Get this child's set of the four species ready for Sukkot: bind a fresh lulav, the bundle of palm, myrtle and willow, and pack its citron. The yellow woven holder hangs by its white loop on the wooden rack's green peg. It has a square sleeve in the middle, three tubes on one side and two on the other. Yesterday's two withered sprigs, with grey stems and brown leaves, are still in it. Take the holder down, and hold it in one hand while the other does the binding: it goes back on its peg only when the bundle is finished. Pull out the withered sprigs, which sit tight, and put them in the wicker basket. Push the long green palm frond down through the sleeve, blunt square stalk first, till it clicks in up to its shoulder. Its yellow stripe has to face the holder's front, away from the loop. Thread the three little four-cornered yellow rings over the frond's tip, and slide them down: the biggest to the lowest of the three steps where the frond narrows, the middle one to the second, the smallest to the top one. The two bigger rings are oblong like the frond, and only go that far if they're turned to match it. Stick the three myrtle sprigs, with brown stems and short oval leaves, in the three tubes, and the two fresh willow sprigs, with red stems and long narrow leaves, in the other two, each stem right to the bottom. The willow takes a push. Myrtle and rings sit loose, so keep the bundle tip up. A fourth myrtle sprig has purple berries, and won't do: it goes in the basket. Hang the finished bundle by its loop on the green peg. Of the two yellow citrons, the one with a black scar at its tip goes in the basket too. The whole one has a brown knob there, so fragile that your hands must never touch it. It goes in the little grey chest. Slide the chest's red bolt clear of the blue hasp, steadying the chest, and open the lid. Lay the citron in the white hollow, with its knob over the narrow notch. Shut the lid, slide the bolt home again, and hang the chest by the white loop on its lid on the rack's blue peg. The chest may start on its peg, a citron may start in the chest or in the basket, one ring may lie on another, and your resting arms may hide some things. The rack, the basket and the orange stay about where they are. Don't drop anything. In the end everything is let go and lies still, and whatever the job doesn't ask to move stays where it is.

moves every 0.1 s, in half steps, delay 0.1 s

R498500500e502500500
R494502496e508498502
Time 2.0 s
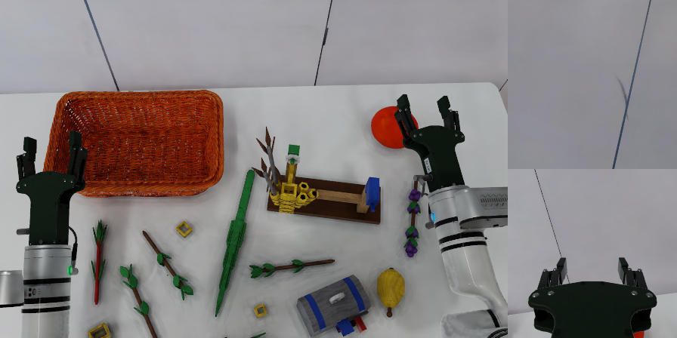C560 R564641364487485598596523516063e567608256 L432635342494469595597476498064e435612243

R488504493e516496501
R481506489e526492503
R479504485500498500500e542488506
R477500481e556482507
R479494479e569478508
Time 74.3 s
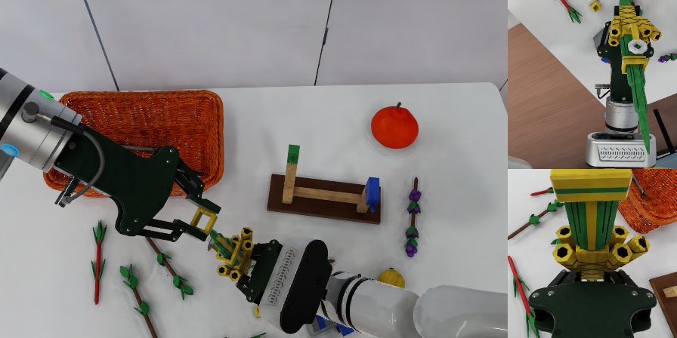C560 R495667308436565541538480590024e591581272 L491605297579557477540481589021e419526274

L502510500
L502504500
hold
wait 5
L504512500
L504524502
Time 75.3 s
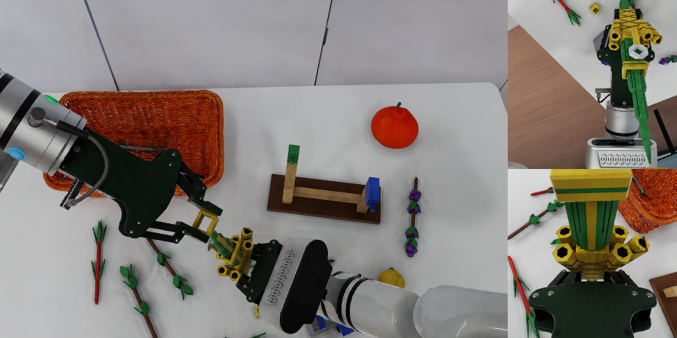C560 R495667308436565541538480590024e591581272 L491607297579557476541481589021e419528275

L504534504
L504536506
L506538504
L506538504
L504538504
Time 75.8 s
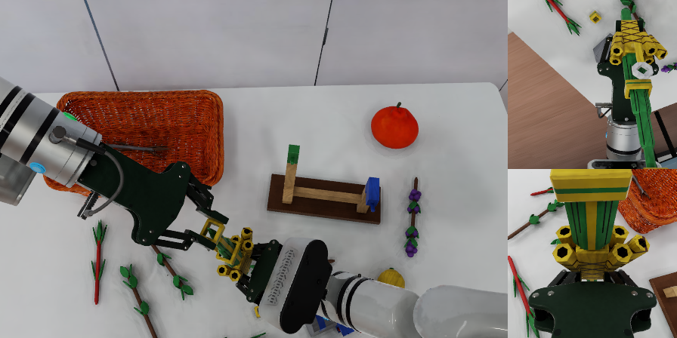C560 R495667308436565541538480590024e591581272 L492615298579557476541481589021e420534278

L504538506
L504522502
L504520502
L504522504
L502524502
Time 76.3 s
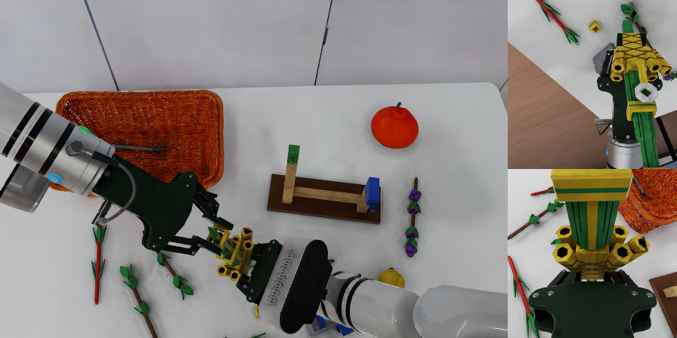C560 R495667308436565541538480590024e591581272 L493622300579557476541481589021e421539280

L502514500
L502510500
L502512502
L502514504
L502516502
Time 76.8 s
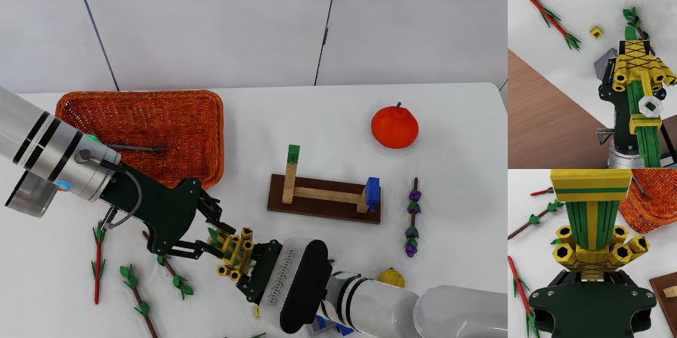C560 R495667308436565541539480590024e591581272 L493625300579557476541481589022e422543281

L502514502
L502510500
hold
hold
hold
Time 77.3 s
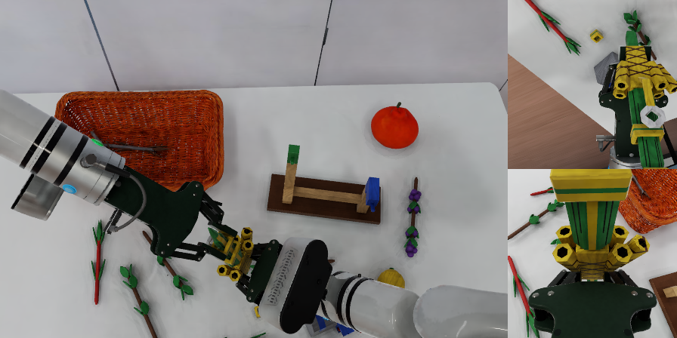C560 R495667308436565541539480590024e591581272 L494628300579557476541481589022e423545281

hold
L500500500502500500514
L500500500502500500507
L498500502500498500505
hold
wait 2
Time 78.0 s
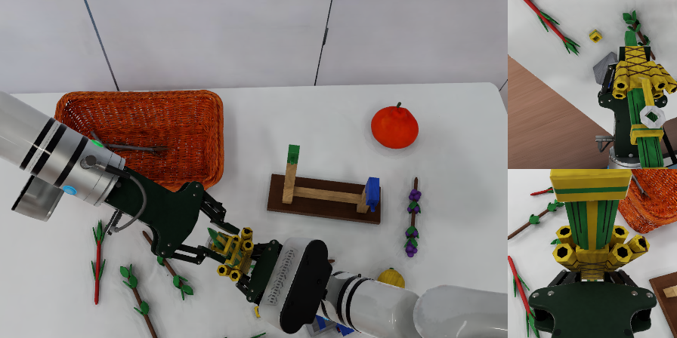C560 R495667308436565541539480590024e591581272 L494628300579557477540480589028e422545281

L476492507
L455484516
L437492521498494502500
L433504516496490502500
L454536500494480502500
L479562485490472505500
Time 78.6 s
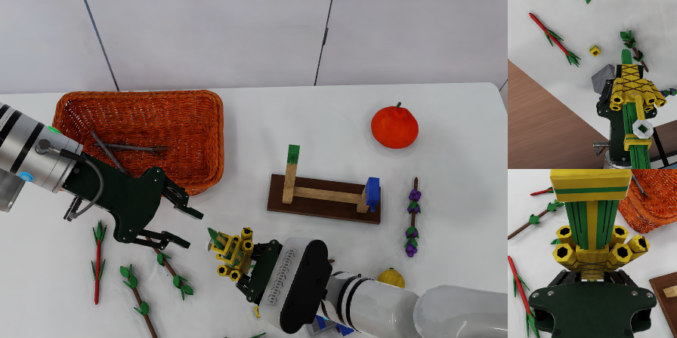C560 R495667308436565541539480590024e591581272 L483627304580557481535482592028e418547280

L491554482490476503500
R504482502506494502490 L495554488494476502500
R510462505510488501490 L505564486492472502500
R512462507508490502490 L505558484492474502500
R517452511510488501490 L513556487494474502500
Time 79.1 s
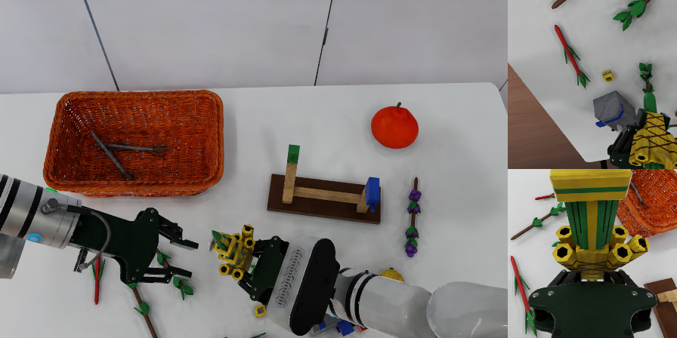C560 R495663308434563541535478591024e593579272 L482641300582557493516489598028e411549276

R517438509514484501490 L521562487492472502500
R521436511516484501490 L523564485490474503500
R519450509512486501490 L529562484492476502500
R516462507510490499490 L537562486494476502500
R514466505508492500490e518474491 L539566484492476500500
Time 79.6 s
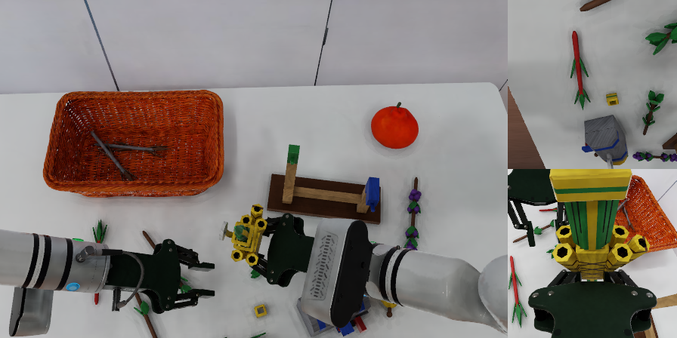C560 R498650310428558538524469592024e601570269 L487655298580559509494493600028e407557273

R508476504506494500490 L527546487492484500500
R506492504 L527546485492484500500
L532546492496482500500
L531550480492484500500
L525540485494486500500
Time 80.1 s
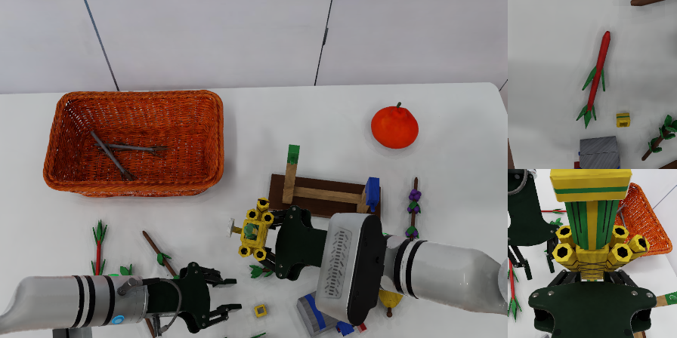C560 R500645310426556538520465592024e604567268 L495669296577561521476497597028e405573268

L520526491496492500500
L510526491496496500500
L506524498
L504522496500498500500
L506518496
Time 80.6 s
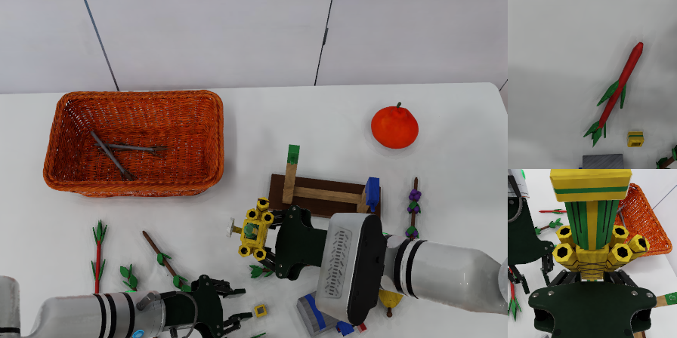C560 R500645310426556538520465592024e604567268 L498676295575562524471499596028e406581264

L504516496
L504514496498500500500
L506516496
L506514498
L506506498e502512492
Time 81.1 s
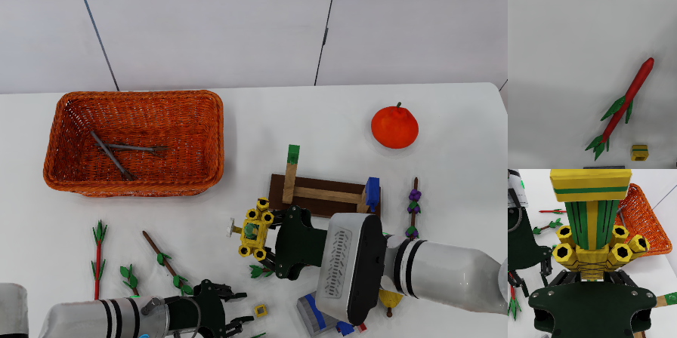C560 R500645310426556538520465592024e604567268 L498680295575562524470499595028e408584264

L502502498e498508492
L500504498
L500504498
hold
hold
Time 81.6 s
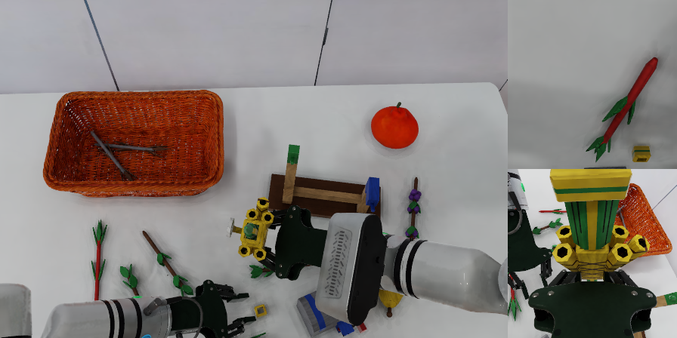C560 R500645310426556538520465592024e604567268 L499680295575562524470500595028e408585263

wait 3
L516504505500498500500
L531508510
L530504506500496498500
L522510505
L516516503
L514516503
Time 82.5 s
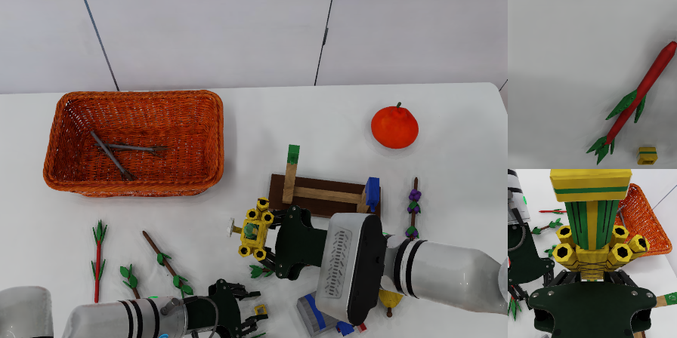C560 R500645310426556538520465592024e604567268 L504682296574562526468499595028e411589262

L510510501
L506512500
L504510500
L504508500
L504510500
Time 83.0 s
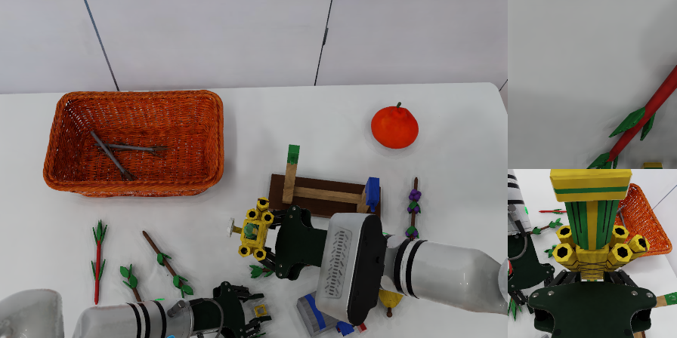C560 R500645310426556538520465592024e604567268 L505686297574562526468499595028e415591262

L502510500
L504504500500500498472
L502500500500500498472
L500500500500500500483
L500500500500500500485
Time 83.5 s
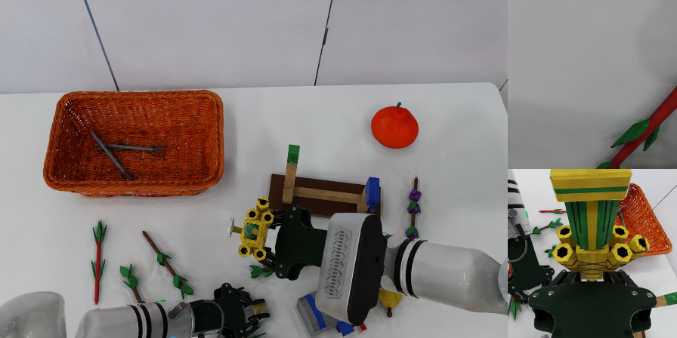C560 R500645310426556538520465592024e604567268 L505688297575561526468499595015e416592262

L500498500500500500485
L500498500500500500485
hold
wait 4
L500478500
L500456500
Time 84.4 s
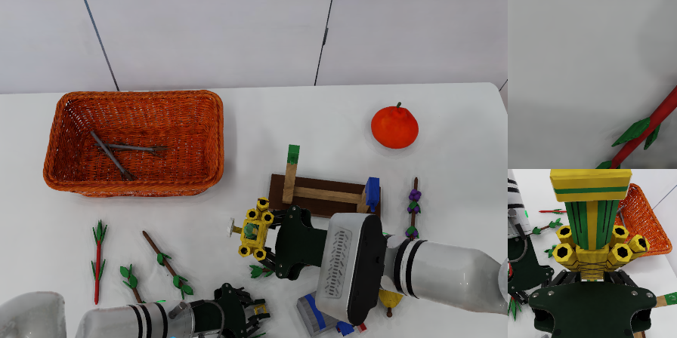C560 R500645310426556538520465592024e604567268 L506687296575561525468499595015e415591262

L490436501502500500490
L478426499502502502490
L462414494506508502490
L450406493510512503490
L441400491512514503490
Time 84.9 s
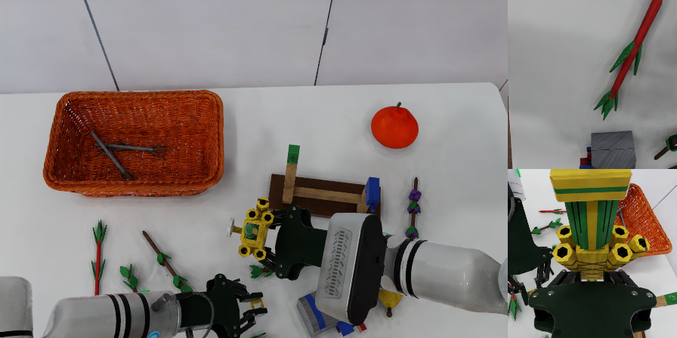C560 R500645310426556538520465592024e604567268 L503668294577560523473497596015e404579262

L441398491512514503490
L443398491514514503490
L447394491514516501490
L455392490514516501490
L464386496516516503490e495374474
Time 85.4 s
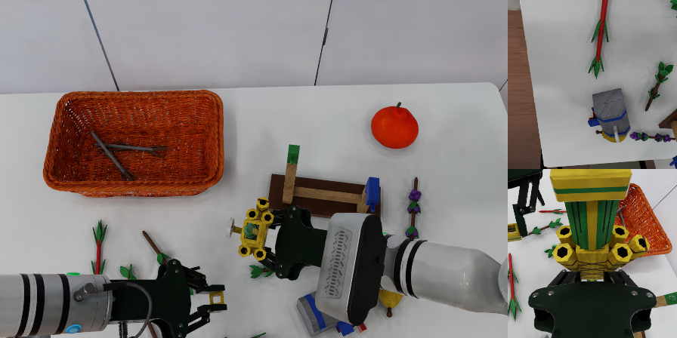C560 R500645310426556538520465592024e604567268 L492645289579558519485489598015e394554262

L476384493514516503490
L484384493516518503490
L502382496516520503490
L512382497514520503490
L528382498516520503490
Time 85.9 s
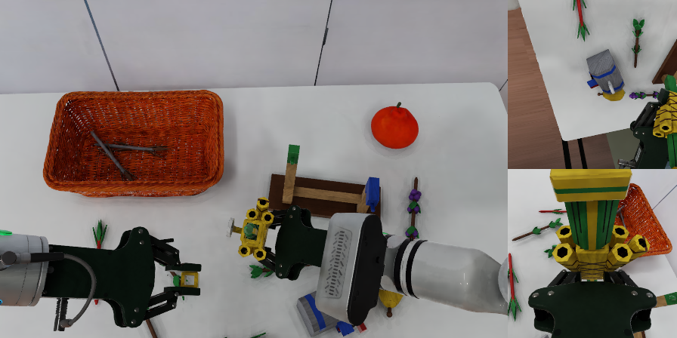C560 R500645310426556538520465592024e604567268 L487613286580558512501478598015e397523254

L538386498516520503490
L544388496514520503490
L544390498514520503490
L540420506514518503490
L537452512512516503490
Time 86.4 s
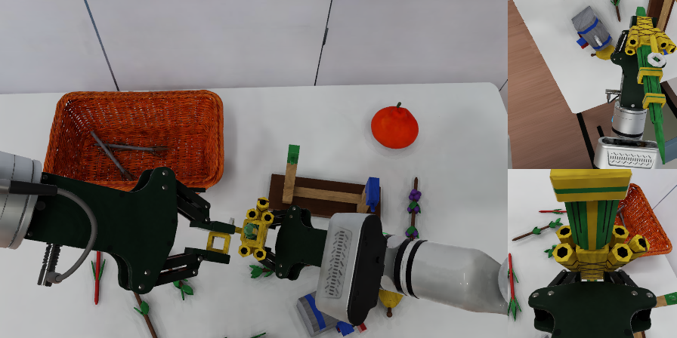C560 R500645310426556538520465592024e604567268 L496588285581559506515470594015e404508245

L523492509506510502490
L510512503
L502518506
L502514506
L502514506
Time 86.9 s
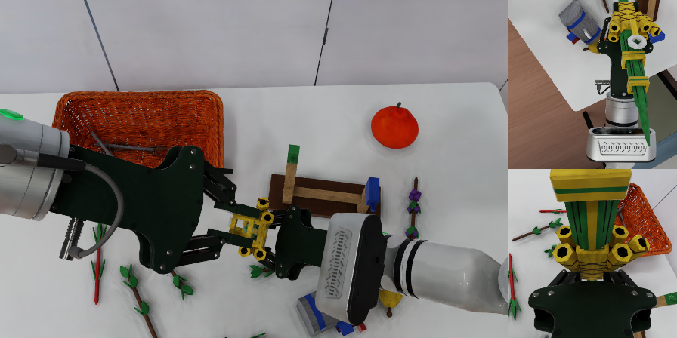C560 R500645310426556538520465592024e604567268 L501584287580560503523465591016e407507248

L502514506
L502514506e513498513
L500510506e513496509
L504502502
hold
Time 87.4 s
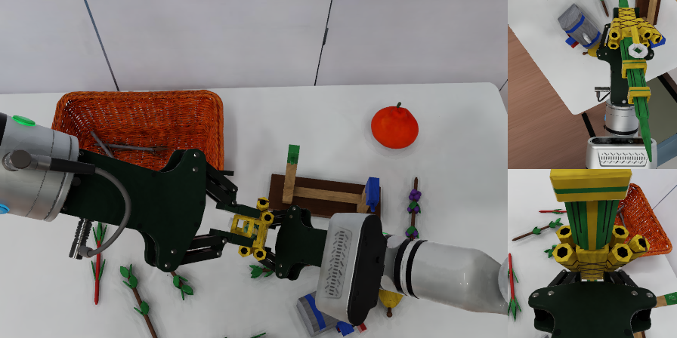C560 R500645310426556538520465592024e604567268 L501587289580560504522465591016e409507250

hold
hold
L502510504498498500490
L502520508
L503530512
L503532512
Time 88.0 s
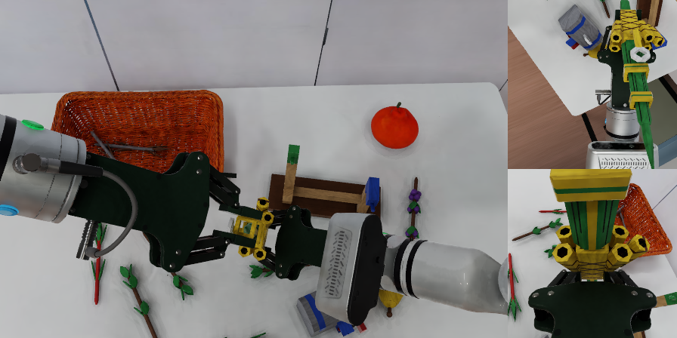C560 R500645310426556538520465592024e604567268 L501589289580560503522465591016e409508252

L500520506
L500516506
L502518508
L502520508
L500512504
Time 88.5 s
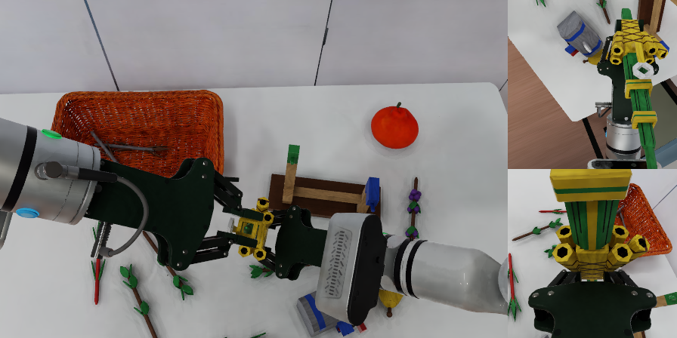C560 R500645310426556538520465592024e604567268 L502595291580560503522465591016e410511257

L500510504
L502510506
L502512506
L500514506
L500512506
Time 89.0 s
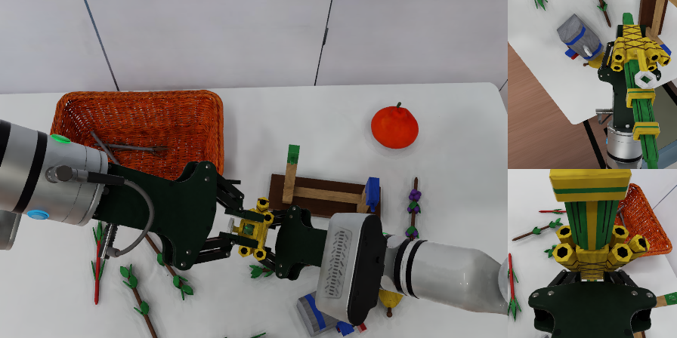C560 R500645310426556538520465592024e604567268 L502598292580560503522465591016e410513259

L500506504
hold
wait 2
L502500500500498500514
L502500500500498500507
L500500498500500500505
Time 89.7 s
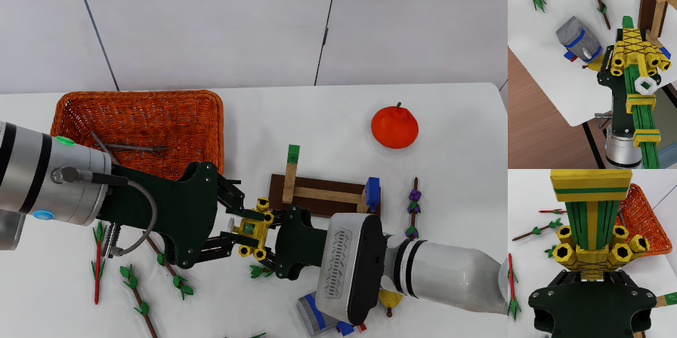C560 R500645310426556538520465592024e604567268 L502600293580560504521466592020e410514260

hold
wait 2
L478492503
L456484504
L438486507500498502500
L432490506498496504500
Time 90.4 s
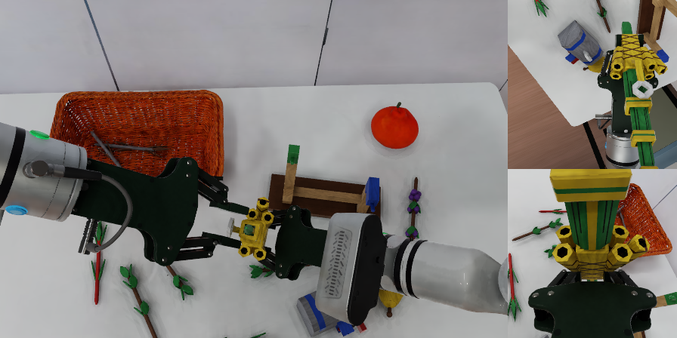C560 R500645310426556538520465592024e604567268 L496598293580560504521466591023e408513257

L456526504495492510494
L484558501493490516494
L502574492491490519500
R504504498496498504490 L505574490493490518500
R508510498492498506490 L508576492491490519500
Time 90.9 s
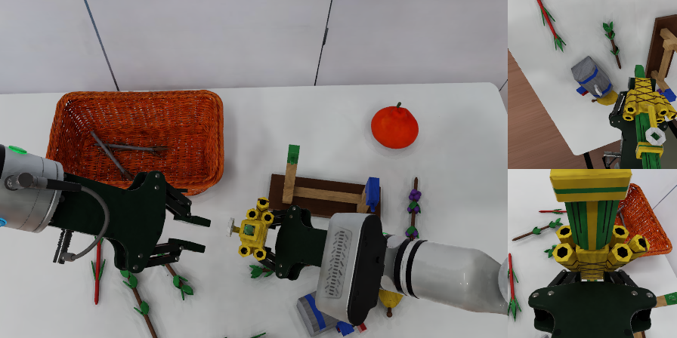C560 R500645310426556538520465592024e604567268 L489606294573568507517472594017e408512257

R516520495488500507490 L510576491491490519500
R515522489486500509490 L511576489491490519500
R517526489485500511490 L511576487491490519500
R519528487483498511490 L509576489491490519500
R515524489484500509490 L509576489491490517500
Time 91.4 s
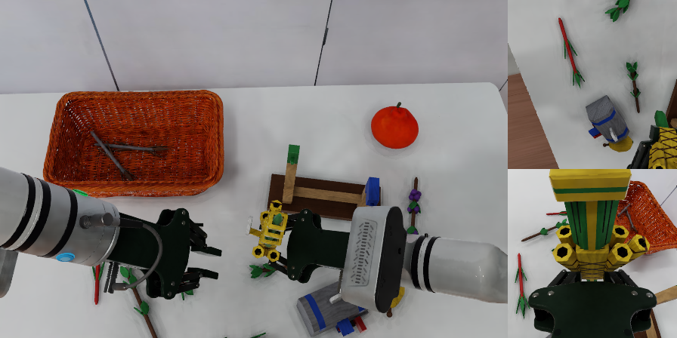C560 R504649310421554531521476595024e607576258 L491627293559580509510481598017e418516267

R511518489488500509490 L509576487491490519500
R508514492490498509490 L509576487491490519500
R506510496492500506490 L509576489491492519500
L507578490491490519500
R496498498 L509576489491490519500
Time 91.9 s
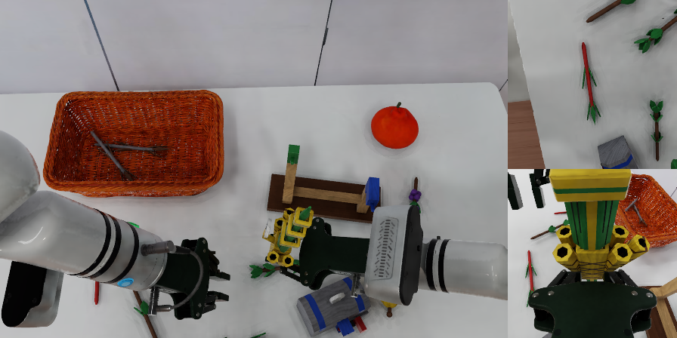C560 R507653308418551526521485597024e607583253 L492645292545589508502490599017e433523277

L509578487491490519500
L509578487491492519500
L509578485491492519500
L509572485493492516500
L509564483493494514500
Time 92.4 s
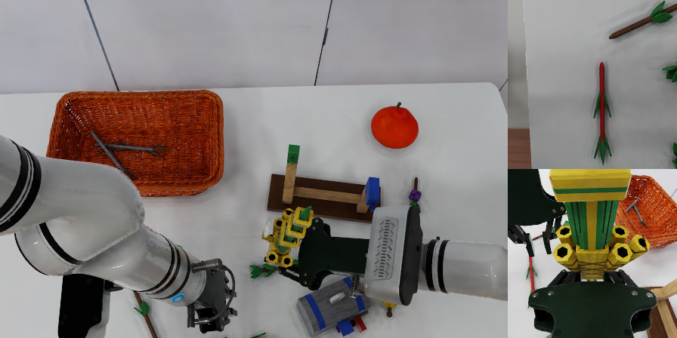C560 R507653308418551526521485597024e607583253 L494664292530595506492496600017e453533282

L505554486493496510500
L505542490494498508500
L501528490496498506500
L504522492
L502522496
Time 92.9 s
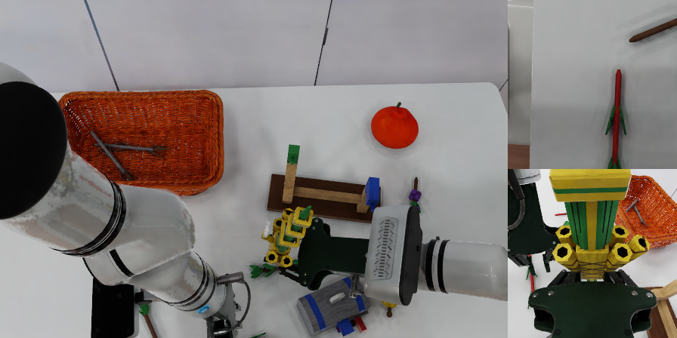C560 R507653308418551526521485597024e607583253 L495674290522597503489499599017e466541281

L498522498
L498520498
L498518498
L498516498500500502500
L498516498e512514497
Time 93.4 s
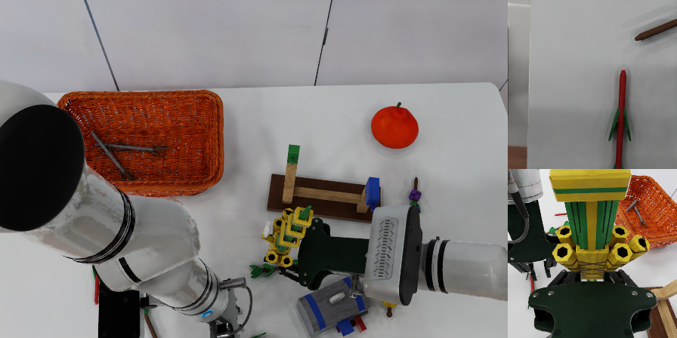C560 R507653308418551526521485597024e607583253 L495679290522597503489500599017e467545281

L498512498
L500506496
L500504496
hold
hold
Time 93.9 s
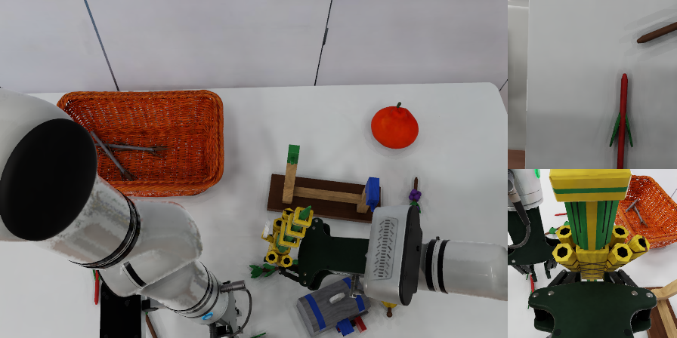C560 R507653308418551526521485597024e607583253 L495681290521598503489499599017e468547281

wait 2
L501508482
L502516468498500502500
L498518462e500516502
L499520478
L497522488
L500520496
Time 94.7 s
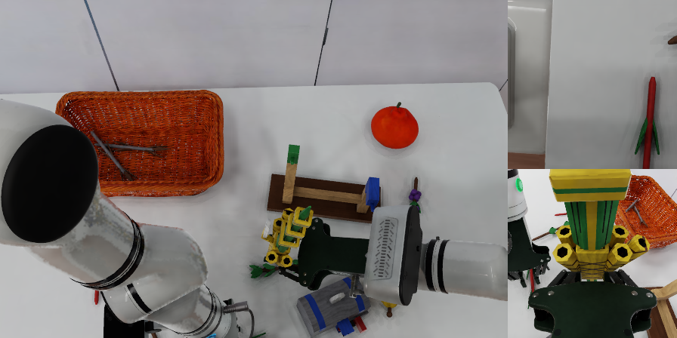C560 R507653308418551526521485597024e607583253 L495685284521598502488500599017e467551282

L500514496
L498512498
L498514500
L498516500
L498512496
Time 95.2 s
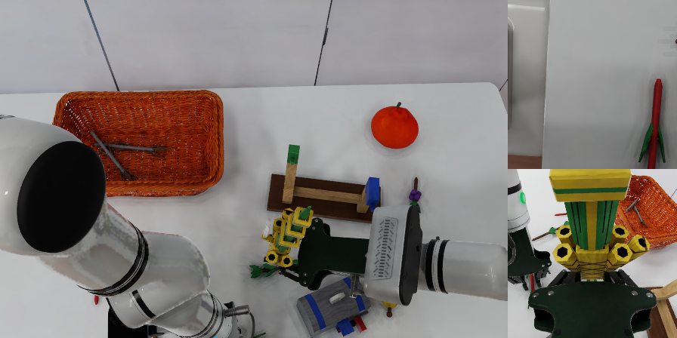C560 R507653308418551526521485597024e607583253 L496688284521598503488500599017e467554282

L498506496
L498504498
L498504500500500500494
L498504500500500500494
L498504498500502502485
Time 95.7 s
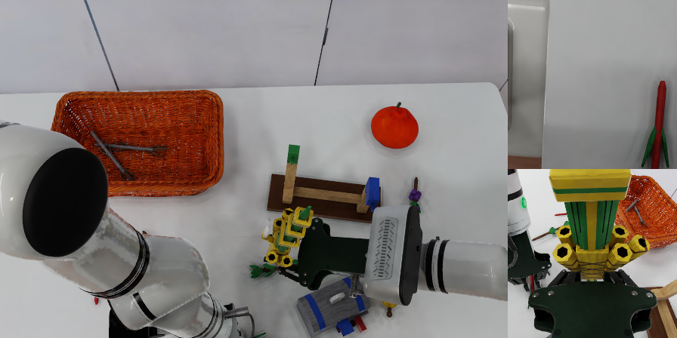C560 R507653308418551526521485597024e607583253 L496689284521598502488500599013e467556282

L500504496500502502488
L500502498500500500495
hold
hold
hold
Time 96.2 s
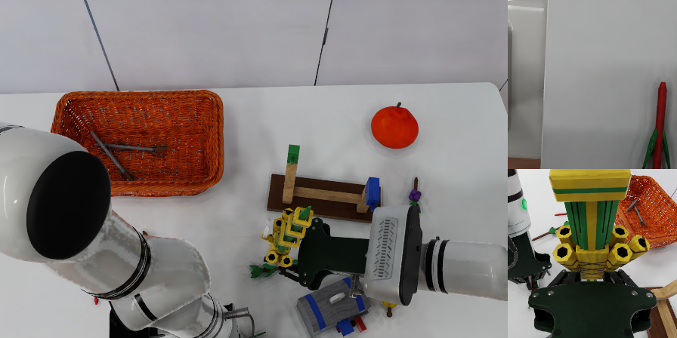C560 R507653308418551526521485597024e607583253 L495690284520598503489500599005e467555282

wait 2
L500478498
L500456500
L504432506504500494496
L509420510507500488496
L511422511515498477496
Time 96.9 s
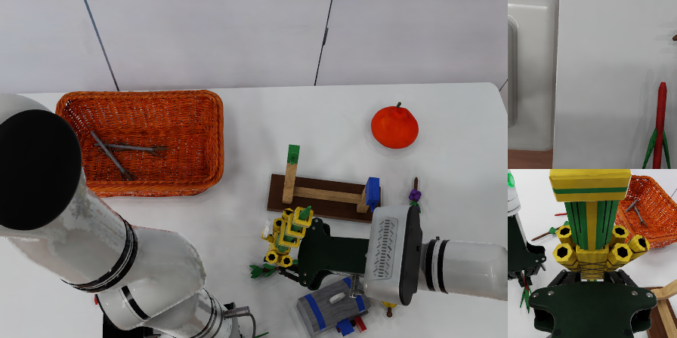C560 R507653308418551526521485597024e607583253 L497680282523597503490500599005e461550282

L513426515520498471496
L505434514518494467496
L507438514520496467496
L506442508520498467496
L508442504518498467496
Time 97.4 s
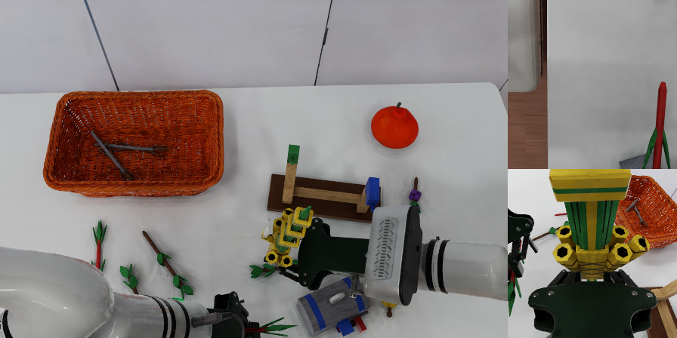C560 R507653308418551526521485597024e607583253 L502662284549585517488487598005e426554282

L508442504518498467496
L508444502518498467496e367604381
L504450498512494467496
L508450492510494465496
L512446493514498465496e451570366
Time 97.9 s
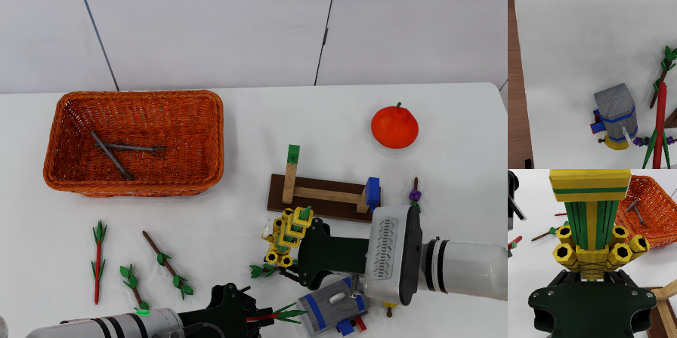C560 R507653308418551526521485597024e607583253 L506648285570565530484474595005e399573262

L514446491512498463496
L516446495512496463496
L518442495516500465496
L520440495516500463496
L518438497518500465496
